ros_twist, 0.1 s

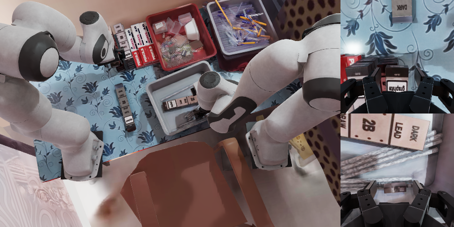R 104 -157 38, -6 -11 -99, 34 -94 8, 64. L 366 260 77, 0 -6 -100, -21 98 -6, 58. Camera -262 28 1201, 31 -1 -95, -6 -100 -1

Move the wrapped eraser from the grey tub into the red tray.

right_twist: {linear: {x: 0.000, y: 0.000, z: 0.000}, angular: {x: 0.00, y: 0.00, z: 0.00}}
right_gripper: {position: 0.024}
left_twist: {linear: {x: 0.000, y: 0.000, z: 0.000}, angular: {x: 0.00, y: 0.00, z: 0.00}}
left_gripper: {position: 0.058}
